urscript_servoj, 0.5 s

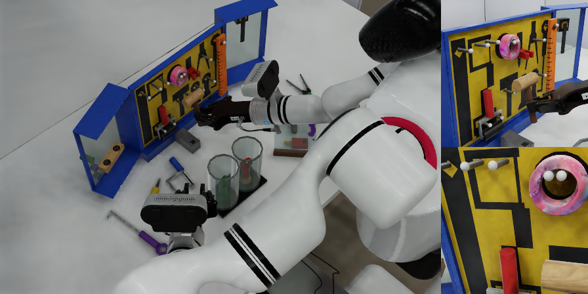R joints 38 124 -153 -54 -51 37 117, 471 38 85, 82 37 -44, 36 -93 -11, 12. L joints -10 -65 167 81 -44 44 -7, 302 211 150, 62 -66 -42, -73 -69 0, 22. Camera -146 582 1050, 43 -42 -80, -70 -72 0
servoj([0.6659, 2.1566, -2.6727, -0.9406, -0.8891, 0.6506, 2.0405]) # right
rq_move(206) # right
servoj([-0.1766, -1.1367, 2.9222, 1.4160, -0.7655, 0.7749, -0.1252]) # left
rq_move(166) # left

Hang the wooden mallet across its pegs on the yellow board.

servoj([0.7865, 2.1825, -2.6932, -0.7611, -0.9153, 0.5911, 2.2118]) # right
rq_move(255) # right
rq_move(164) # left
